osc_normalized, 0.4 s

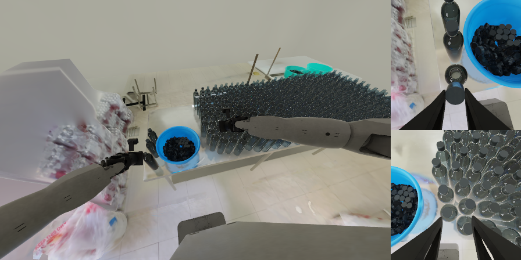R 599 -221 317, 64 0 -77, 0 -100 0, 44. L 518 308 265, 58 -10 -81, -17 -99 -1, 27. Base. Head -11 50. Camera 168 46 857, 62 -12 -77, -20 -98 -1

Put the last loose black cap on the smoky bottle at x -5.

[0.000, 0.000, 0.000, 0.000, 0.000, 0.000, 0.01, 0.131, -0.018, -0.093, -0.001, -0.004, 0.012, 0.66, 0.000, 0.000, 0.000, 0.000, 0.000]
